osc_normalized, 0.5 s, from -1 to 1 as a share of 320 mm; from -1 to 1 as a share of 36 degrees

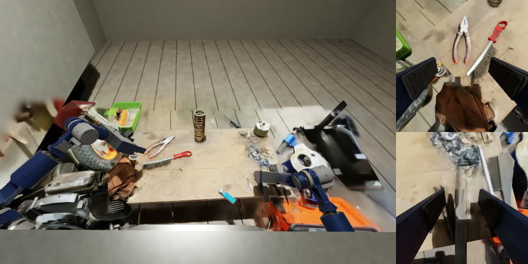R 505 -326 31, 49 -5 -87, -11 -99 0, 53. L 608 287 132, 39 -32 -86, -63 -78 0, 83. Base. Camera 118 -2 781, 67 0 -75, 1 -100 0

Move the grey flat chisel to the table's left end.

[-0.005, -0.003, -0.001, -0.010, -0.005, 0.004, -0.14, 0.000, 0.000, 0.000, 0.000, 0.000, 0.000, -0.89, 0.000, 0.000, -0.002]
